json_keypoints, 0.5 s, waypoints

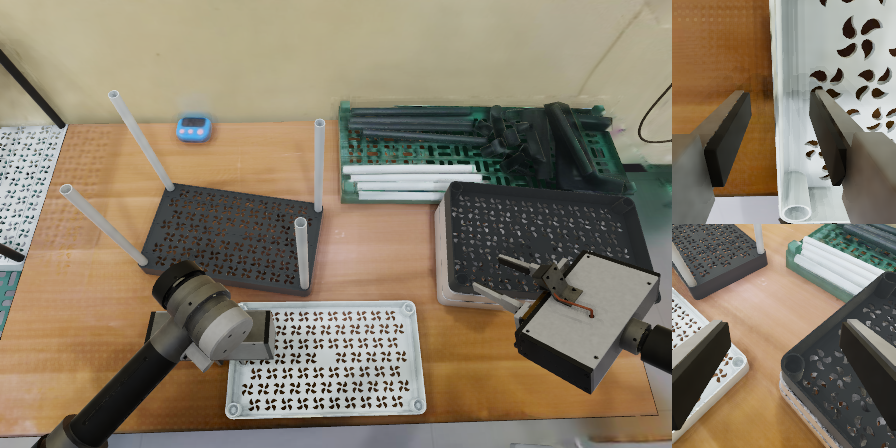R 464 -183 193, 60 55 -58, 67 -74 0, 51. L 381 201 30, -11 0 -99, 0 -100 0, 28. Camera 287 68 718, 44 -5 -90, -2 -100 5
{"right": {"points": [391.5, -248.4, 263.2, 439.8, -156.5, 193.3, 487.6, -208.9, 193.6]}, "left": {"points": [394.1, 201.0, 149.0, 380.8, 176.4, 29.8, 380.9, 224.8, 29.6]}}

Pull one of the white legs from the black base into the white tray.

{"right": {"points": [391.4, -235.2, 261.7, 439.9, -143.4, 191.9, 487.7, -195.8, 192.2]}, "left": {"points": [432.2, 210.4, 204.3, 439.5, 184.6, 85.8, 445.8, 221.5, 84.1]}}
